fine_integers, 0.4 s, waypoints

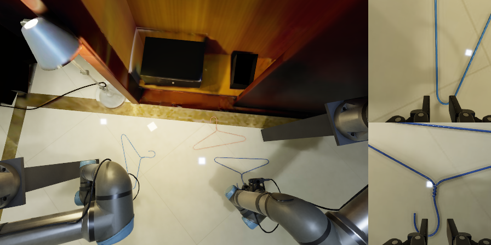R -295 -382 97, 15 -1 -99, -9 -100 0, 26. L -155 405 95, 0 0 -100, 4 -100 0, 26. Camera 8 3 1303, 15 -4 -99, -18 -98 1
-29501,-38210,9679,31226,-1454,2354,2598,-15470,40535,9524,-31365,-576,-44,2625

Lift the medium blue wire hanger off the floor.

-29349,-38195,6637,31195,-1423,2359,2618,-15411,40505,6518,-31340,-578,-42,2607
